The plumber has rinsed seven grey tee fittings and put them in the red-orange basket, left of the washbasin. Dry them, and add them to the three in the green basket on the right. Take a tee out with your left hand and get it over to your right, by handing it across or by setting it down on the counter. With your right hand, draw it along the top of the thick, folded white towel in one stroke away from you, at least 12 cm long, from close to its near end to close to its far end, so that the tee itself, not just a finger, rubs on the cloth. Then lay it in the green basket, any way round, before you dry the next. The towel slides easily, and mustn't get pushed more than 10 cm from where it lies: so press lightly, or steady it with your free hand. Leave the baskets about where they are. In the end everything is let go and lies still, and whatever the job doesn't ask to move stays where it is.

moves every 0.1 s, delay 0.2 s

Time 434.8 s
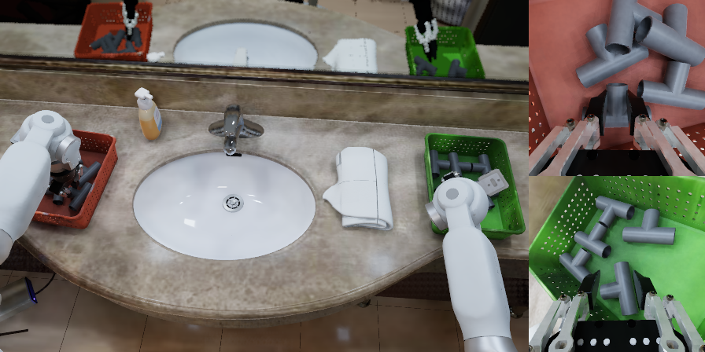C557 R621737402537573557545539420046e589690269 L378748403478596519460509409023e391656302

R495461496 L506466495
R495471498 L509453495
R499486499 L520451497505503491490
R500495500 L529456497509506483490
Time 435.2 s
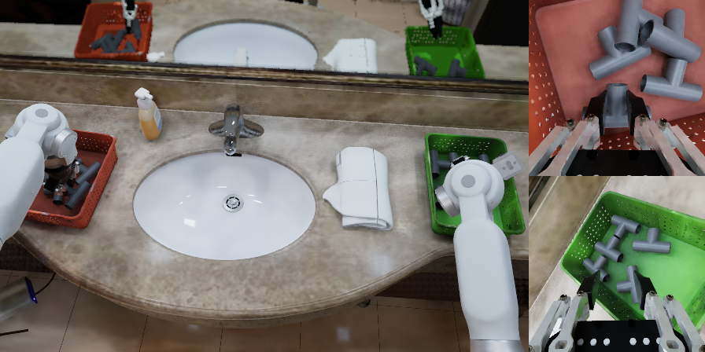C557 R619719399537573558545540420046e590690269 L379737400477596517461507408023e386653298

Re508496498 L522472495509506480490
Re510495498 L524487497509507479490
L517497496507505484490
L510499496505503490490
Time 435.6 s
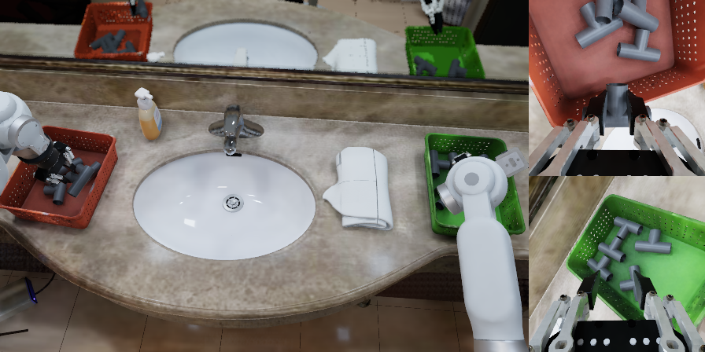C557 R619717399537573558545541421046e591689269 L389724399503596528459527413023e377650290

L507500498502502495490e500509494
L503501499e503508499
L503501500
L501502499
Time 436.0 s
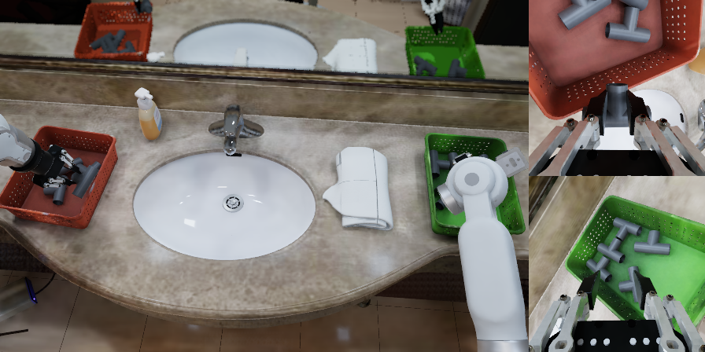C557 R619717399537573558546540421046e592688268 L392723398517593533460537416023e374652285

L501502499
L501502499
L500502499
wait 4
R494499498503496501500 L513500499500501498490
R488499495506493502500 L524500498501501497490
R482500488508489503500 L542498497502502494490
R476500485510486503500 L555496497503503492490e505520493
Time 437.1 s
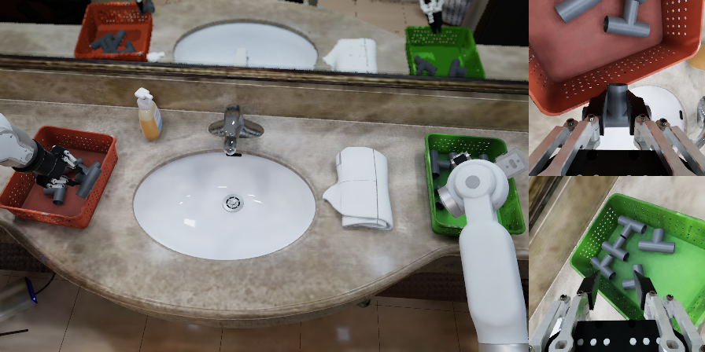C557 R617717399534571562548544424046e593689265 L395724398519593533460538416023e374653284

R473500481512483503500 L562496496504504492490e509527493
R468502479513481504500e526497444 L569497495504504491490
R469503476513481504500e526492446 L569497495504504491490
R469503476513481503500 L569495495504504491490e516529497
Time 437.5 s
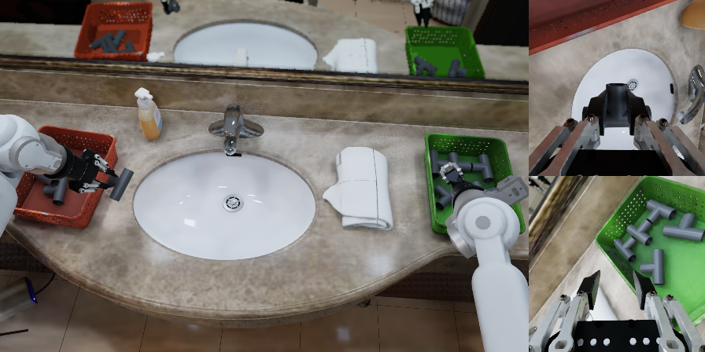C557 R605714396514559579560558445046e599691249 L417723395530589535462545419023e376661282

R468503477513481504500 L569496494504504490490e522535498
R469504477513481504500 L570496494504503490490
R470504478513481504495 L566496495504503491490
R470505478513482504495 L568494495504504491490e530533500
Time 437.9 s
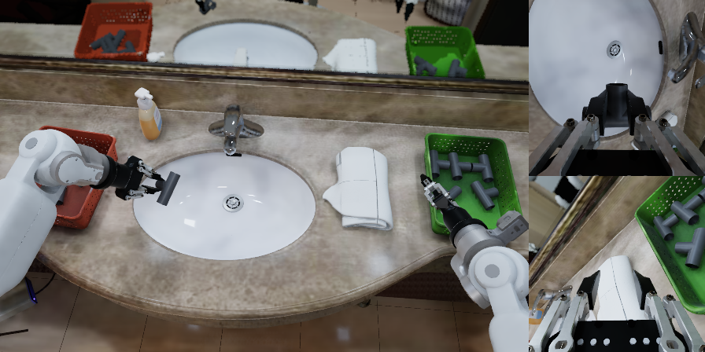C557 R589712389486540591568571479046e606688231 L445722392544582537465554423023e383672281

R469505479513482504500 L567496495504503491490e536537500
R468506479513481504500 L569496494503503489490
R469504481513481504500 L566495495504503490490
R469503483513481504500 L566496495504503491490e538527500
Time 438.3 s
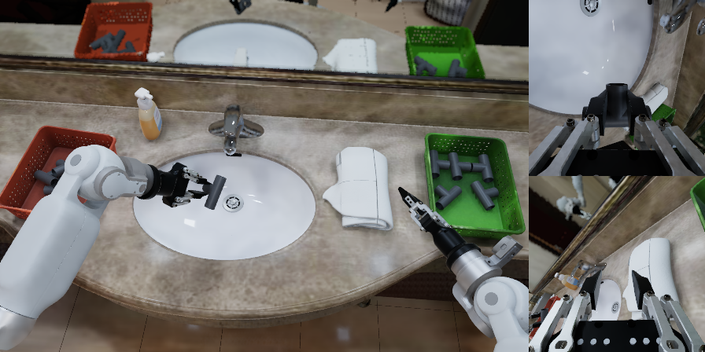C557 R574711381458518589565575515042e608686224 L473721389556573539469562428023e394684281

R468501484514481504500 L568497493503504491490e544529499
R467501484514481504500 L567495494503503490490
R467500491511484504500 L564495496504503490490
R468498498509487504500 L565498494503503491490
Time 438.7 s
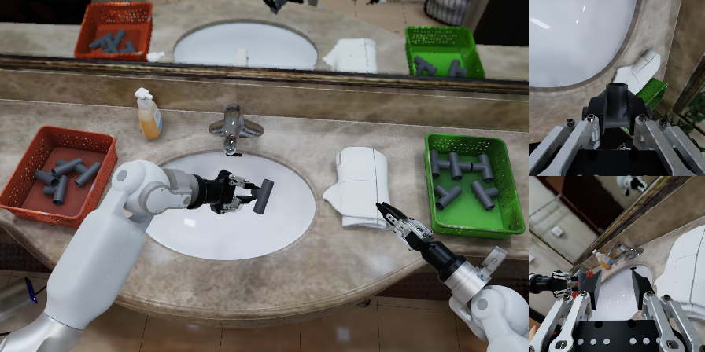C557 R558710371431495572549570552042e607688231 L504719386569561539476570433023e411694280

R474496505506493502500 L562500494503503492490e536513500
R482498511 L558499495503503492490e533510501
R484496512 L543500496501502494490
R483497512 L530501498501501496490
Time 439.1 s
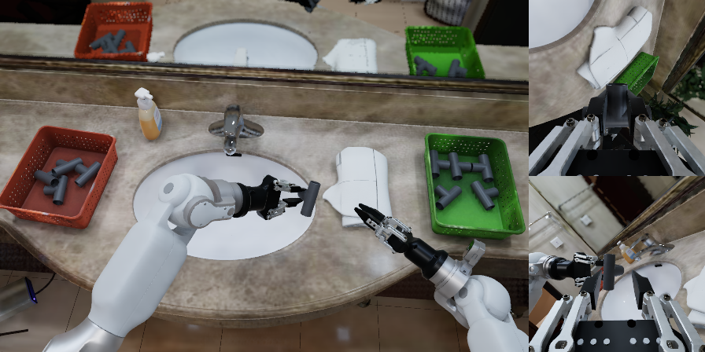C557 R549710372424488563541566563042e603690239 L527718383577551539482575436023e422699280

R481496513e486508511 L514499501
R479496514e485509512 L504500500e493495506
R482494514 Le488493507
R484495513 L498500502
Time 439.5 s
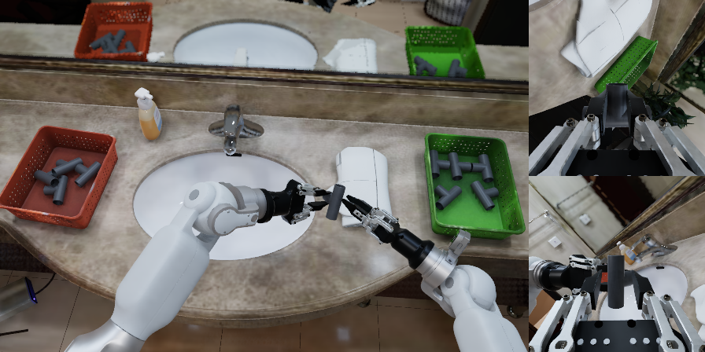C557 R542709377423488563541566563042e600692243 L538718381580546538485577437023e428700280

R489498507500499501460
R494499503500499501460
R498501501500500500471 L499499501
R498500500500500500479 L499499502e495496504
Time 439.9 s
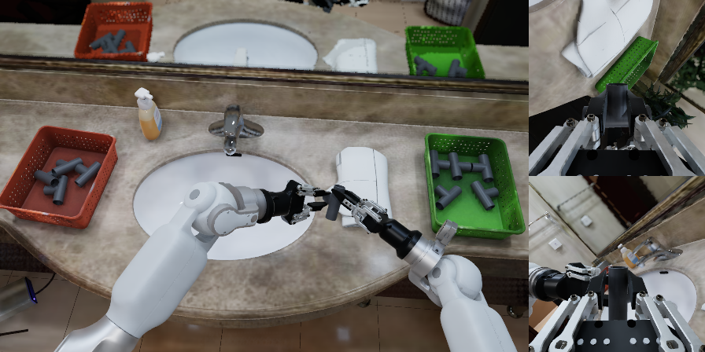C557 R538707381423487563541566563026e597694247 L538718381580547538485577437023e425699281

R498500500500500500479 L499499502e495497504
R498500499500500500479
hold
hold
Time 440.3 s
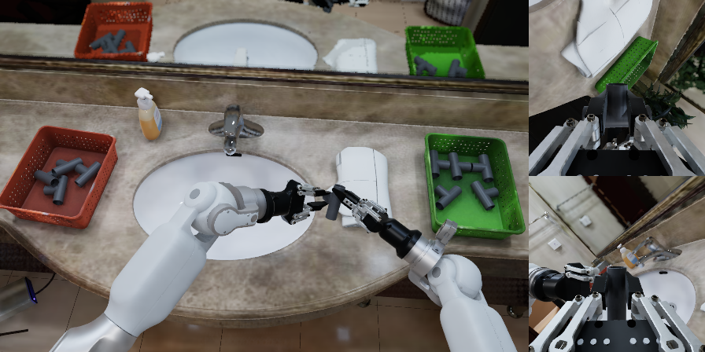C557 R538707382424487563541566563023e596694247 L538718381580547538485577437023e424698282

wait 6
R499500499500499500504 L499499500500500500517
L499499500500500500517
R508504505500501499500 L494496498500500500514
R520508513500503497500 L491495494500500500505
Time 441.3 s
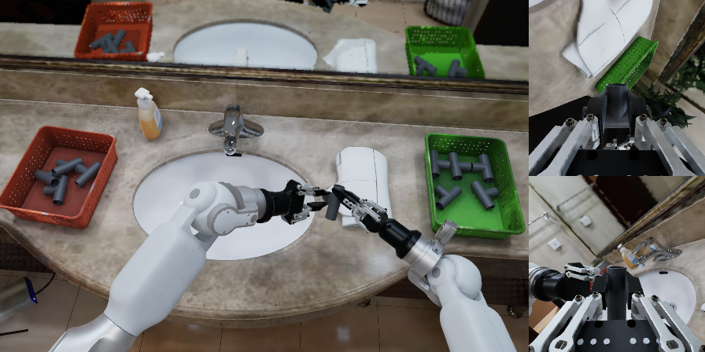C557 R537707381423487563541566563023e597694247 L537718382580547538485577437029e424698282

R523511515499509487500 L494499494503503502496
R523510515498514479500 L501505494505507504500
R519505509499515476500 L513515501508511507494
R516506508499515474500 L522524509510512509492
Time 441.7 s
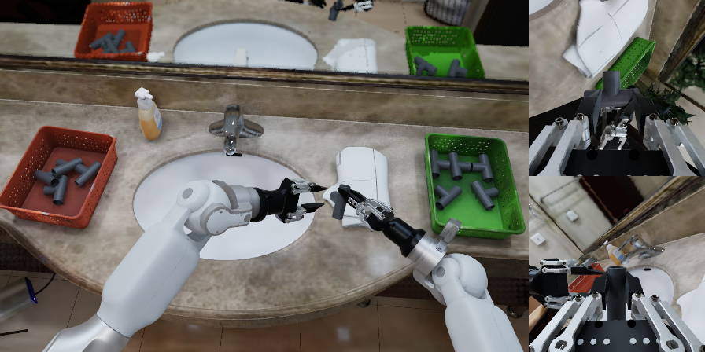C557 R543713385428498569554562558023e599692246 L535716381580547538482578440036e422697283

R514506507499515474500 L528529510510513510488
R514505507499516474500 L528531510510514510488e515480532
R513506506498516474500 L527530512511514510488e515476534
R511505507498515474500e491507503 L525532512511514511488
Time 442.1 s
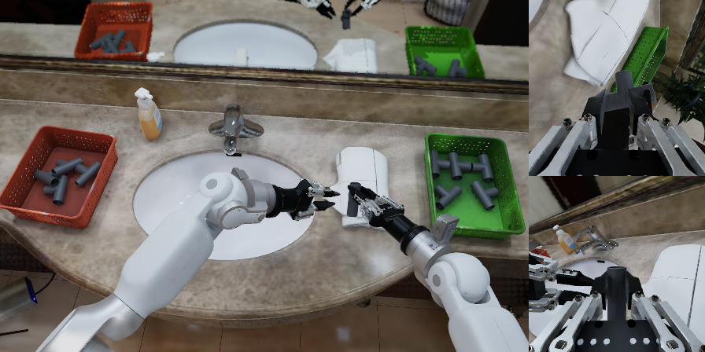C557 R551718390455529585588533536023e603690239 L546725385581551530462584461023e428692293

R511505509499515475500e486510510 L522532508508511509490
R509504510499515476500 L517532507506509508493
R508508510498514477500 L507532502503505505500e508485516
R507510512499513478500 L501529499e499488511
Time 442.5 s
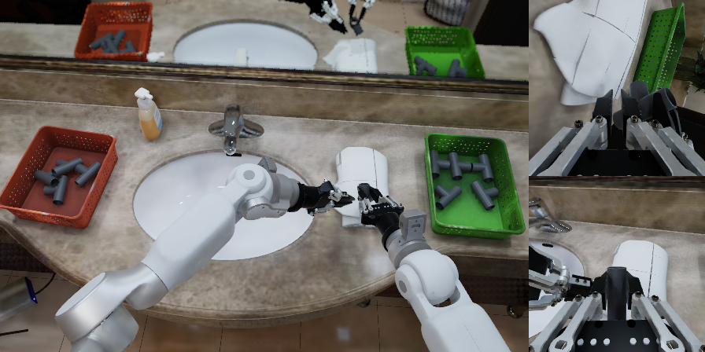C557 R558723392486543589599501515023e600692240 L555735389579555526448583480010e435685302

R503517511500508488500 L494527498
R499522509500502497500e498498513 L496520498
R505519507e506494510 L498514497
R507511506 L497512496e496492506
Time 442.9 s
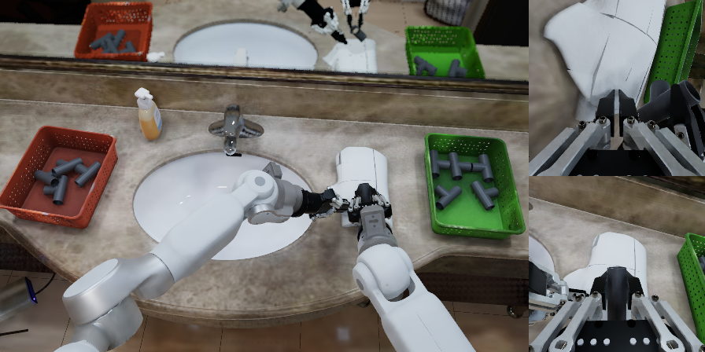C557 R559728395509546588598479502023e593696247 L556743390579556525447583483006e437681306

R508504521 L497510495e494490508
R508501536 L496510495
R508499545 L497510495
R507500545 L497510495
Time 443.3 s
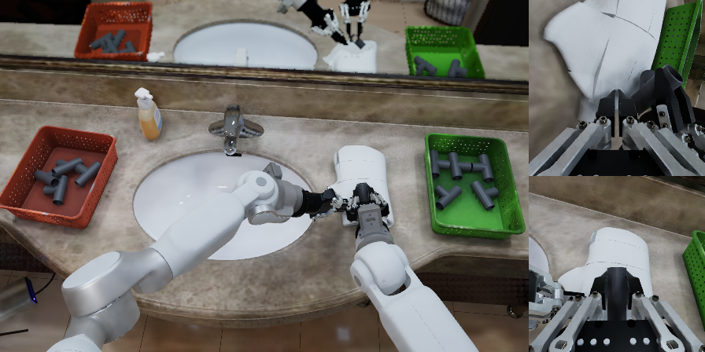C557 R560732403509545589597478502023e592694254 L556743390579556525447583483006e437678308

R506500544e490487540 L497510495e496493505
R507499543e489484540 L497510494e495491506
R508503543 L496510494
R507508544 L497510495
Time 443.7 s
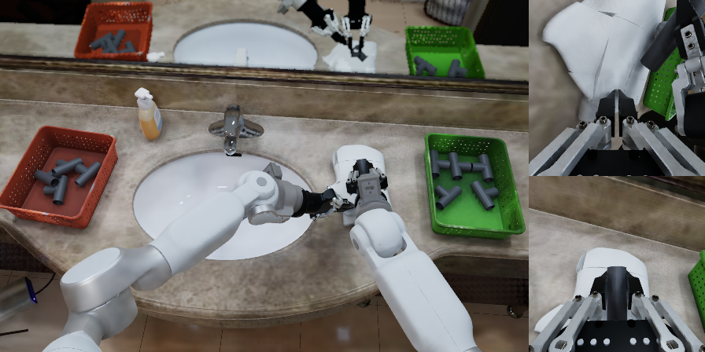C557 R561732418509546588598478502023e588691267 L556743390579555525447583483006e436677309

R507511543 L497510495
R507510542 L497510495
R509510540 L497510494e497493504
R510510539 L497510494e497492505
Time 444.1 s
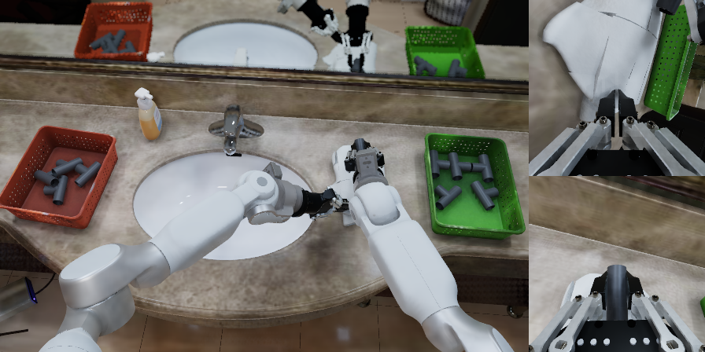C557 R562734437508545589598478502023e580684284 L556743390579556525447583483006e435675311

R511503529498502499500 L498506495
R511494519499503499500 L501501496
R508479509 L501490496
R504471501 L501480496
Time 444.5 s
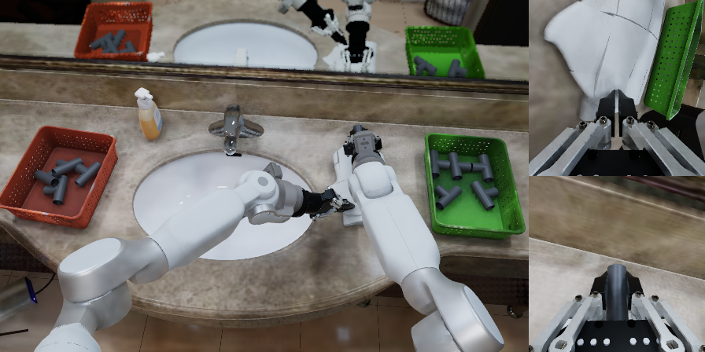C557 R564736448509546588597478502023e572678294 L556743390579556525446583483006e434673312

R519466485498498501500 L488462495
R535468470495495502500 L475451491501501501500
R554474460494494503500 L452459495505501505508e447481495
R559481455492492503500 L442471495508502508508
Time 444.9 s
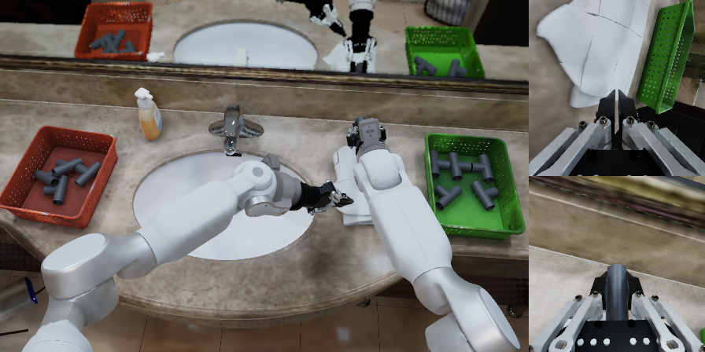C557 R568725443505551586598479507023e583676289 L549731390577559526444581482006e425668312

R562488452491492503500e566476462 L433484498508502511513
R564490452492492503500 L433487498509502512509
R563496452491492502500 L432487499509502512513
R563500451490492502500 L431490499508502511509
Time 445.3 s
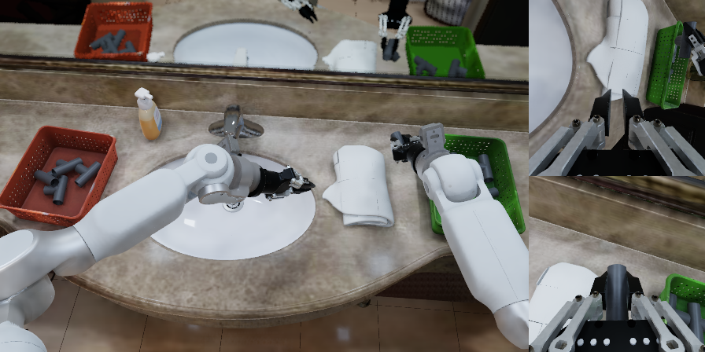C557 R584721425490560579597488521022e604672276 L525722392570564532435575491017e406661309

R561501454491492502500 L430491501508501511512e462487475
R561501457492493502500 L430494501509501512508e465487473
R549501468494496501500 L431496500509501512509
R539500478495498500500 L430499500508501512506
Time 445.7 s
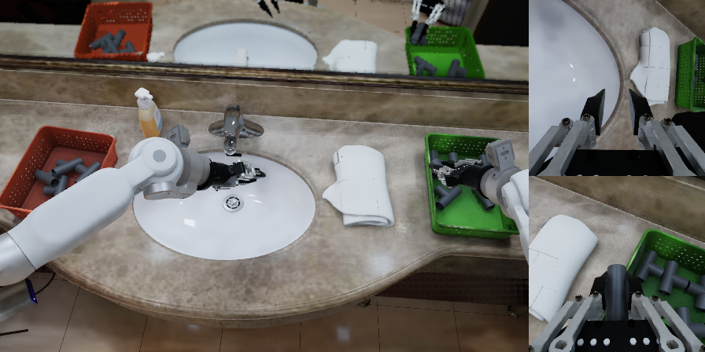C557 R606722401474570566592498538022e620660263 L491717396558570543422562503032e387653299

R519498491 L429501501508501512507
R513496500 L428503502508501512505
R505496502e504492500 L428506502508501511505
R505497501e504492499 L428508502508500511500
